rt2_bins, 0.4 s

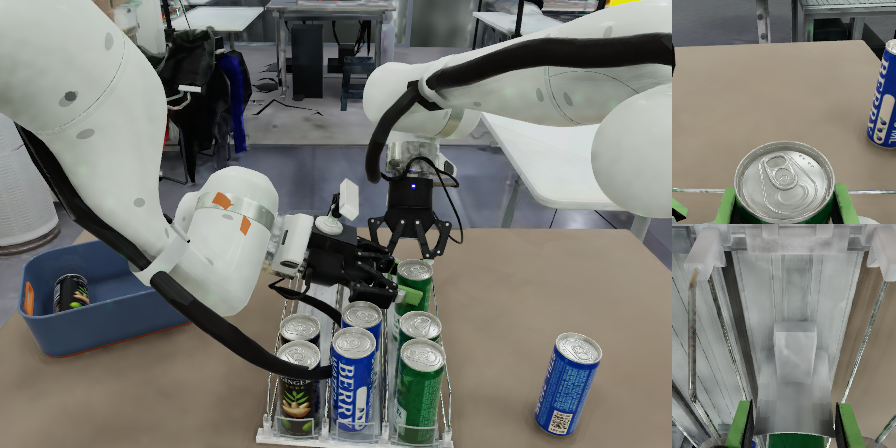R 537 -105 68, -50 4 -87, -8 -100 -1, 48. L 444 -99 116, -3 -95 -30, -100 3 0, 53. Camera -153 20 558, 87 -1 -49, 0 -100 1

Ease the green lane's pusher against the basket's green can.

0 128 128 128 128 128 128 232 128 128 126 128 128 127 58
